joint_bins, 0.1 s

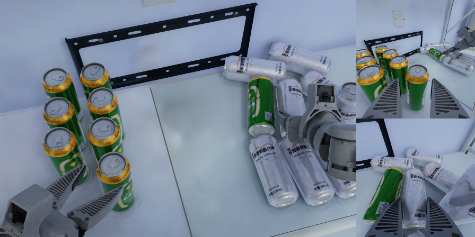R joints 19 -46 -150 -119 118 23 -44, 603 -194 52, 70 3 -71, 5 -100 0, 63. L joints 150 2 -28 -156 -12 24 -36, 335 218 153, 82 -37 -43, -41 -91 1, 79. Camera 24 36 826, 57 6 -82, 10 -100 0

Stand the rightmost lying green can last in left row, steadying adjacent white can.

129 130 126 128 130 129 128 46 129 128 127 127 127 129 128 178
